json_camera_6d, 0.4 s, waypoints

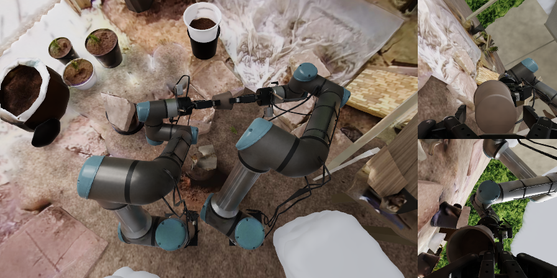R 95 -158 1000, -98 15 -15, 16 12 -98, 7. L 32 -154 1019, 94 -16 29, 31 16 -94, 88. Camera 1160, -1 -29 -96
{"right": {"position": [0.095, -0.158, 1.000], "rotation": [0.125, 0.982, 0.144, 0.164, 0.123, -0.979], "gripper": 0.007}, "left": {"position": [0.032, -0.154, 1.019], "rotation": [-0.105, -0.975, -0.197, 0.311, 0.156, -0.937], "gripper": 0.088}}

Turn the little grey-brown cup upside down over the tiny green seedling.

{"right": {"position": [0.096, -0.158, 1.000], "rotation": [0.124, 0.982, 0.143, 0.165, 0.122, -0.979], "gripper": 0.000}, "left": {"position": [0.039, -0.158, 1.020], "rotation": [-0.106, -0.974, -0.200, 0.313, 0.158, -0.937], "gripper": 0.088}}
